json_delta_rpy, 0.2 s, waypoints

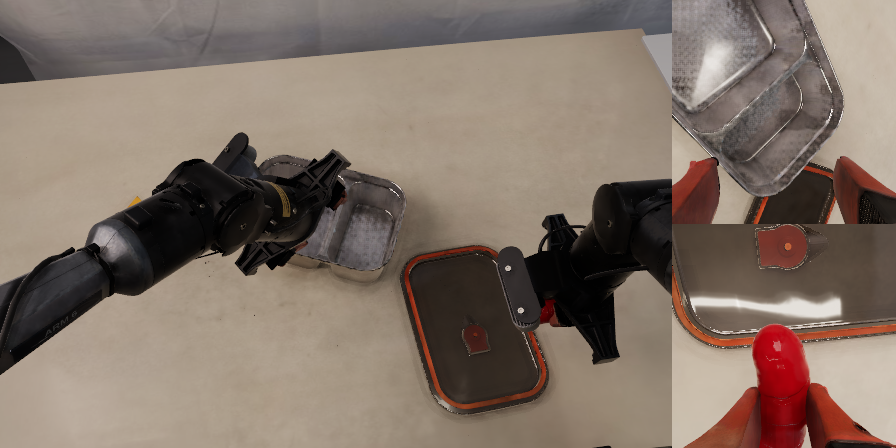R 199 -311 102, 3 -3 -100, 100 1 3, 25. L 327 -43 152, 40 -40 -82, 43 -71 56, 62. Camera -14 -24 717, 50 -6 -86, -13 -99 0

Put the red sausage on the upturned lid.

{"right": {"position": {"x": -8.4, "y": 24.3, "z": -6.1}, "rotation": {"roll": 0.0, "pitch": -0.8, "yaw": 1.6}, "grip": 0.00}, "left": {"position": {"x": 34.7, "y": 77.7, "z": -26.3}, "rotation": {"roll": 13.7, "pitch": 2.5, "yaw": 9.5}, "grip": 0.64}}
